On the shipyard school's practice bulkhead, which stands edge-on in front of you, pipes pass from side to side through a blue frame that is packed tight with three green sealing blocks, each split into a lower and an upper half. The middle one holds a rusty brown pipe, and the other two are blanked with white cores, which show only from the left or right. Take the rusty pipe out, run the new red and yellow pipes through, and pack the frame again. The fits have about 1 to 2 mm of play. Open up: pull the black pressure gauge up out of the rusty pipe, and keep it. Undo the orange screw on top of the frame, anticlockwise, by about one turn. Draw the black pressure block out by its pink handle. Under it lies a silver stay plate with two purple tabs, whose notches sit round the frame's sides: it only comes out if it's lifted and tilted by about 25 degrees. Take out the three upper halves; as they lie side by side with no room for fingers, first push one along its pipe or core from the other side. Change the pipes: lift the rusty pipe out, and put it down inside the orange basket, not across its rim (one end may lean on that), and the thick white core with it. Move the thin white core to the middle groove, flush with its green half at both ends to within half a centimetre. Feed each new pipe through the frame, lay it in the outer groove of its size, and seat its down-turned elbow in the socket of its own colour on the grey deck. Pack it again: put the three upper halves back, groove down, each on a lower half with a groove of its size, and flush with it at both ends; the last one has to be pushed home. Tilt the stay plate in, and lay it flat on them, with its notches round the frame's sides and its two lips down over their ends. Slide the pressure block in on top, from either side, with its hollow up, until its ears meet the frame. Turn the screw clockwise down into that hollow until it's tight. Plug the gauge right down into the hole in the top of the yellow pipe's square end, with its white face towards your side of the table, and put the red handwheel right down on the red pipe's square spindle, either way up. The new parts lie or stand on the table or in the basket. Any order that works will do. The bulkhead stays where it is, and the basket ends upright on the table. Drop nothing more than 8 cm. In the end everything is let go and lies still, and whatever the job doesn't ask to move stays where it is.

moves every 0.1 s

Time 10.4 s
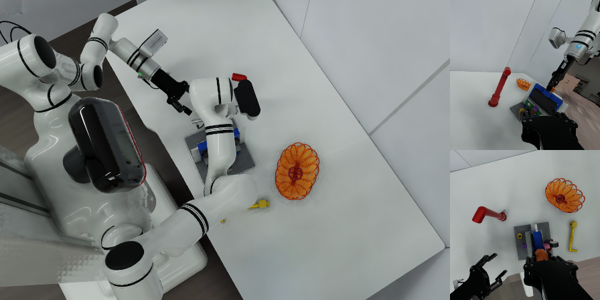C574 R498795342500600500538500407032e504723291 L480803369577529444457458420055e413754370

R501499499500454500500
R501499500500453500500
R501499500499453500500e508486501
R501499500500453500500e507487501
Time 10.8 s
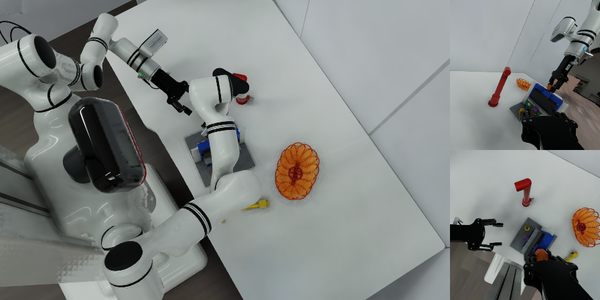C574 R498795342500600500590500456032e507719291 L480803369577529444457458420055e413754370

R501499500500453500500
R501499501500454500500
R501499501500454500500
R501499501500453500500
